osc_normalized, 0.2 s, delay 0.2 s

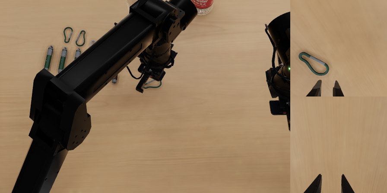R 262 -241 103, 0 0 -100, -100 0 0, 19. L 364 4 42, 0 -1 -100, 86 -51 0, 12. Camera 0 2 864, 35 4 -94, -2 -100 -5

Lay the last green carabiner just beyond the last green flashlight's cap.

[0.000, 0.000, 0.000, 0.000, 0.000, 0.000, 0.54, -0.012, 0.000, -0.079, 0.000, 0.000, 0.000, 0.74]
